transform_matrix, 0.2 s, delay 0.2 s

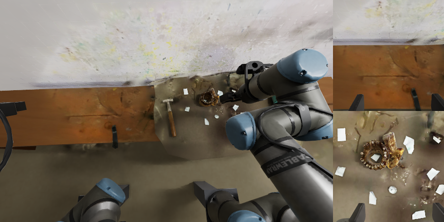R 462 -342 201, 18 -2 -98, 4 -100 2, 87. L 375 355 423, 50 0 -87, 1 -100 0, 87. Camera 240 -38 736, 33 -2 -95, -4 -100 1
right matrix: 0.983 0.037 0.181 0.462 0.040 -0.999 -0.015 -0.342 0.181 0.022 -0.983 0.201; gripper: 0.087
left matrix: 0.867 0.006 0.499 0.375 0.005 -1.000 0.003 0.355 0.499 0.000 -0.867 0.423; gripper: 0.087

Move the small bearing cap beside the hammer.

right matrix: 0.998 0.067 -0.006 0.451 0.067 -0.998 -0.002 -0.345 -0.006 0.001 -1.000 0.065
left gripper: 0.088
